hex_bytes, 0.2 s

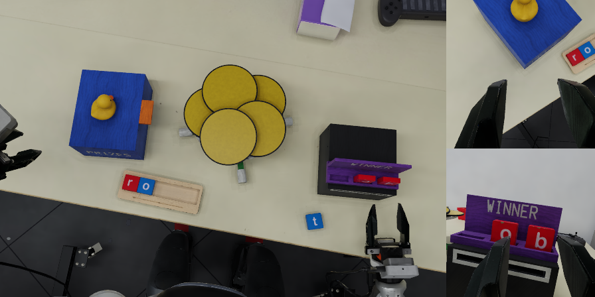R 299 727 62, -7 -33 94, 99 -16 2, 40. L -327 634 163, 35 84 41, 74 2 -67, 44. Camera 846, 0 97 24, 100 0 0

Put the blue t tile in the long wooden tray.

8037DF7D58AF7CC7788837EC8047EE7FF808804783
